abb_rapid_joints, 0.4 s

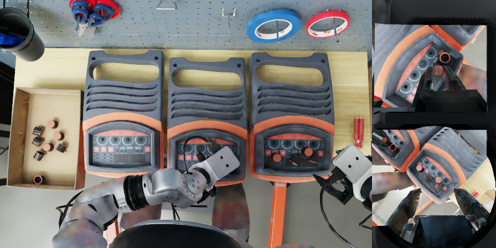R joints -8 -110 68 -5 62 -27 19, 142 -298 158, 36 39 -85, 73 -69 -1, 69. L joints -28 17 -63 -15 -53 56 42, 138 -61 95, 31 -42 -85, -81 -59 0, 20. Camera 153 0 855, 10 2 -99, 3 -100 -2
T_ROB_R: MoveAbsJ [-7.5,-109.9,67.6,-5.3,62.1,-26.6,19.5], vmax, fine, tool0;
T_ROB_R: g_MoveTo 68.9;
T_ROB_L: MoveAbsJ [-27.8,16.5,-63.0,-15.0,-53.5,55.8,42.1], vmax, fine, tool0;
T_ROB_L: g_MoveTo 20.2;

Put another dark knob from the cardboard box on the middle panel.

T_ROB_R: g_MoveTo 70.3;
T_ROB_L: MoveAbsJ [-27.7,16.5,-62.9,-13.9,-53.2,55.3,41.8], vmax, fine, tool0;
T_ROB_L: g_MoveTo 31.6;
